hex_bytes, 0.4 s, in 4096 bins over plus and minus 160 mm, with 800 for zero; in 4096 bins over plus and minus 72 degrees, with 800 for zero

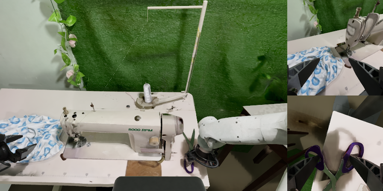R 236 849 366, 0 100 -1, -97 -1 -26, 80. L -492 697 380, 39 58 72, 88 1 -48, 80. Camera 861, -1 74 67, 100 1 0

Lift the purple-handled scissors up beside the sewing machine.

7FA8037EC8008008000AF800800800800800800000
